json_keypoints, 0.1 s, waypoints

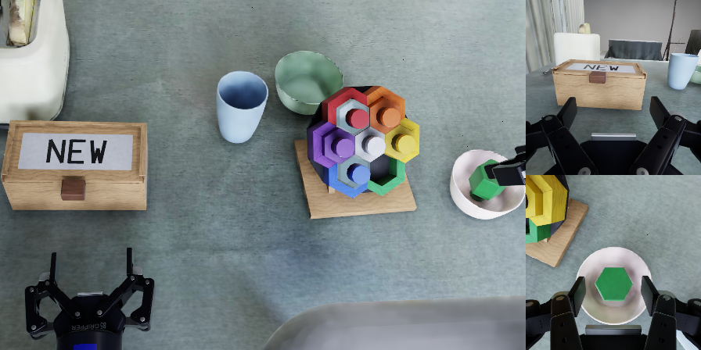R 455 -336 105, 45 21 -87, 45 -89 2, 64. L 351 255 80, 100 -1 -1, -1 -100 5, 88. Camera -24 178 845, 53 -17 -83, -11 -99 13
{"right": {"points": [402.0, -361.2, 209.0, 436.5, -298.7, 104.0, 474.4, -373.1, 105.3]}, "left": {"points": [231.2, 255.6, 81.9, 350.9, 200.8, 82.9, 351.6, 308.8, 77.9]}}

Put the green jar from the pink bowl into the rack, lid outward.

{"right": {"points": [401.6, -359.9, 180.7, 436.6, -296.9, 76.0, 474.9, -371.5, 77.5]}}
